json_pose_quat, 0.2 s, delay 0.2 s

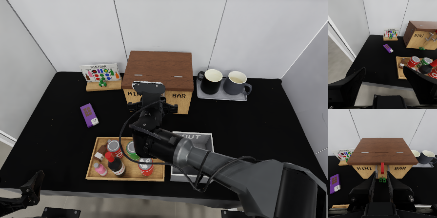R 365 -13 210, 88 -2 -47, -2 -100 -1, 27. L 109 319 198, 84 7 -53, 10 -99 2, 99. Camera 21 -49 638, 57 1 -82, 2 -100 0
{"right": {"position": [0.365, -0.013, 0.210], "rotation": [0.002, 0.857, -0.012, 0.515], "gripper": 0.027}, "left": {"position": [0.109, 0.319, 0.198], "rotation": [0.015, -0.873, -0.049, -0.484], "gripper": 0.099}}

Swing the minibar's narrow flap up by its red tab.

{"right": {"position": [0.361, -0.012, 0.204], "rotation": [0.007, 0.856, -0.015, 0.516]}}
